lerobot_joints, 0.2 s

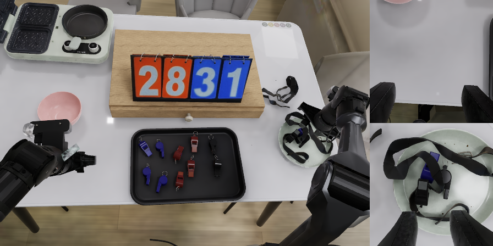R joints -29 106 -87 0 61 16, 367 -491 122, 18 -11 -98, -69 -72 -4, 29. L joints -28 70 -56 11 58 -32, 253 195 197, 39 0 -92, -2 -100 -1, 59. Camera -9 -8 869, 47 -11 -88, -6 -99 10
{"right_j1.pos": -28.8, "right_j2.pos": 105.6, "right_j3.pos": -86.6, "right_j4.pos": 0.4, "right_j5.pos": 61.2, "right_j6.pos": 15.9, "right_grip.pos": 35, "left_j1.pos": -28.5, "left_j2.pos": 70.1, "left_j3.pos": -55.7, "left_j4.pos": 10.6, "left_j5.pos": 58.4, "left_j6.pos": -32.4, "left_grip.pos": 71}

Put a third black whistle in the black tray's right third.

{"right_j1.pos": -25.5, "right_j2.pos": 113.7, "right_j3.pos": -91.6, "right_j4.pos": -0.4, "right_j5.pos": 66.0, "right_j6.pos": 28.2, "right_grip.pos": 34, "left_j1.pos": -28.5, "left_j2.pos": 70.1, "left_j3.pos": -55.7, "left_j4.pos": 10.6, "left_j5.pos": 58.4, "left_j6.pos": -32.4, "left_grip.pos": 71}
